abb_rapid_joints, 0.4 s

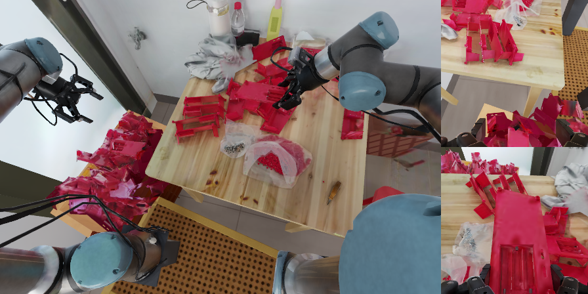R joints 83 -83 111 -119 -58 92, 529 -90 341, 7 52 -85, 99 -14 0, 73. L joints 115 -82 104 -98 -119 -61, 415 501 350, 0 -53 -85, -100 0 0, 88. Camera 81 -12 921, 39 13 -91, 14 -99 -8
T_ROB_R: MoveAbsJ [83.4,-82.9,111.3,-119.0,-58.1,91.9], vmax, fine, tool0;
T_ROB_R: g_MoveTo 73.4;
T_ROB_L: MoveAbsJ [114.7,-81.6,104.4,-97.8,-118.9,-61.2], vmax, fine, tool0;
T_ROB_L: g_MoveTo 87.6;

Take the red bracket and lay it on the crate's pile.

T_ROB_R: MoveAbsJ [99.7,-85.8,114.9,-125.7,-58.7,103.1], vmax, fine, tool0;
T_ROB_R: g_MoveTo 50.2;
T_ROB_L: MoveAbsJ [95.6,-93.5,115.3,-108.1,-122.2,-83.2], vmax, fine, tool0;
